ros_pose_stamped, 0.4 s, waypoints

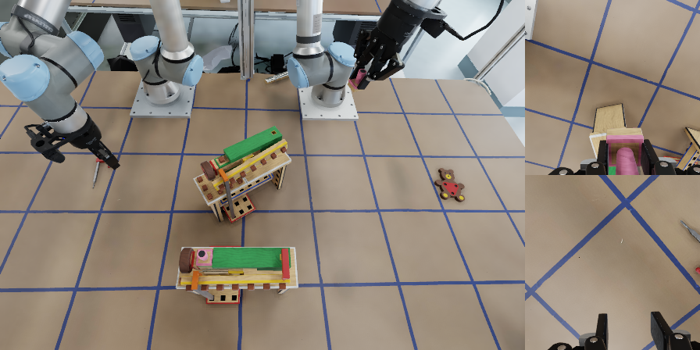R 464 -393 178, -2 2 -100, -64 -77 -1, 41. L 375 285 416, 9 -24 -97, 94 35 0, 31. Camera 869 24 809, -50 5 -87, 2 100 4
right_pose: {position: {x: 0.4639, y: -0.3935, z: 0.1782}, orientation: {x: -0.940, y: 0.341, z: 0.012, w: 0.007}}
right_gripper: {position: 0.0407}
left_pose: {position: {x: 0.3752, y: 0.2847, z: 0.4160}, orientation: {x: 0.565, y: 0.815, z: -0.075, w: 0.107}}
left_gripper: {position: 0.0307}

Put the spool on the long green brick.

right_pose: {position: {x: 0.4362, y: -0.4886, z: 0.1263}, orientation: {x: -0.996, y: 0.091, z: 0.013, w: 0.003}}
right_gripper: {position: 0.0405}
left_pose: {position: {x: 0.4411, y: 0.1291, z: 0.4169}, orientation: {x: 0.529, y: 0.839, z: -0.071, w: 0.110}}
left_gripper: {position: 0.0002}
